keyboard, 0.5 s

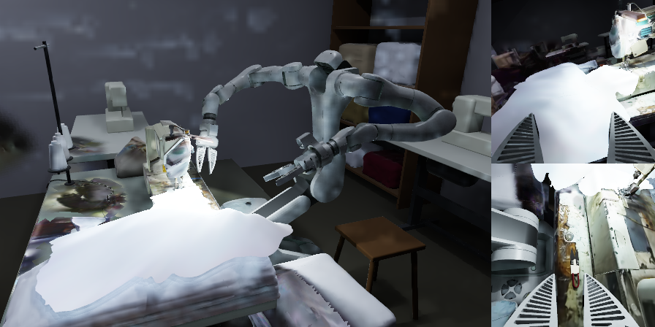R -188 613 1588, -6 86 -51, -92 -25 -30, 43. L 95 503 1201, -87 36 -34, -25 26 93, 119. Camera 705, 0 34 94, 100 0 0

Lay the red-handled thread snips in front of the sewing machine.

esc
